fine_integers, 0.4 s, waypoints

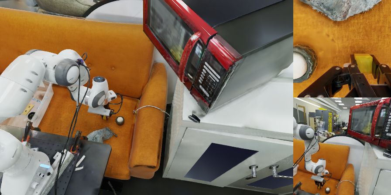R 445 -124 76, -23 1 -97, 1 100 0, 26. Camera -107 -520 1339, 51 10 -85, 19 -98 0
44467,-12351,7602,-214,-29131,-50,2572

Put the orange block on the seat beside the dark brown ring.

44700,-12598,6656,29,-29226,-17,0
